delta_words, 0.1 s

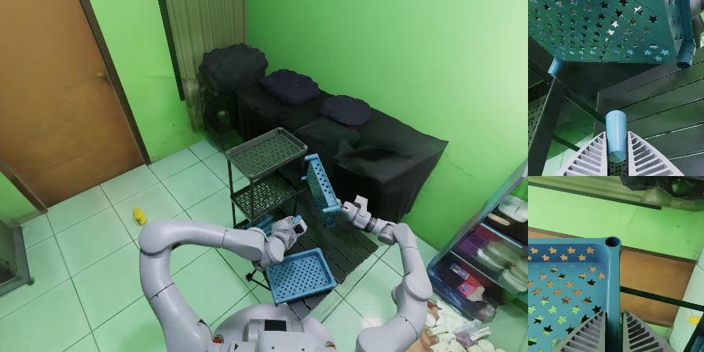R 279 957 803, -84 -7 54, 5 98 20, 13. L 149 940 646, 36 55 75, 55 53 -65, 17. Camera 1187, 2 72 70, 100 -2 0

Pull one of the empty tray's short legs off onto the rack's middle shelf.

R right 0 tipaway 0 close 13 L left 9 up 35 away 10 tipaway 2 ccw 4 tipleft 1 close 13
